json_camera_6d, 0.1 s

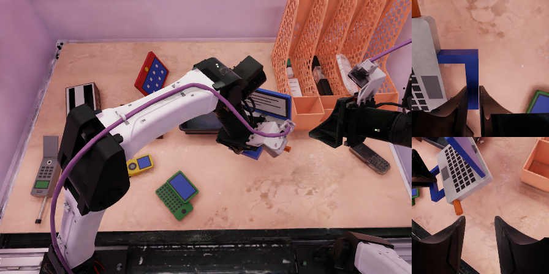R 262 -18 584, -56 -24 79, 82 -27 50, 37. L 88 28 653, 45 62 64, -53 76 -37, 14. Camera 701, 0 -48 -88
{"right": {"position": [0.262, -0.018, 0.584], "rotation": [-0.094, -0.931, -0.353, 0.820, -0.273, 0.503], "gripper": 0.037}, "left": {"position": [0.088, 0.028, 0.653], "rotation": [0.719, 0.163, -0.675, -0.525, 0.764, -0.374], "gripper": 0.014}}

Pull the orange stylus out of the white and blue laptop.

{"right": {"position": [0.225, 0.012, 0.602], "rotation": [-0.124, -0.899, -0.419, 0.655, -0.392, 0.646], "gripper": 0.036}, "left": {"position": [0.093, 0.002, 0.654], "rotation": [0.655, 0.234, -0.718, -0.581, 0.763, -0.282], "gripper": 0.000}}
